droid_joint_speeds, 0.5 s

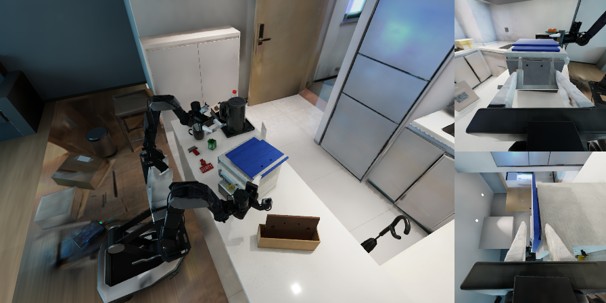R joints -17 106 -43 -67 55 92, 438 -326 286, 79 61 1, 0 1 -100, 36. L joints -15 109 -47 -68 -53 -2, 393 110 283, 40 -92 5, -92 -40 0, 76. Camera 87 -825 1055, 27 66 -70, 93 -38 0

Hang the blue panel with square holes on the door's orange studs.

[0.07, 0.04, -0.07, 0.04, -0.07, 0.00, 0.69, 0.00, 0.00, 0.00, 0.00, 0.00, 0.00, 0.66]
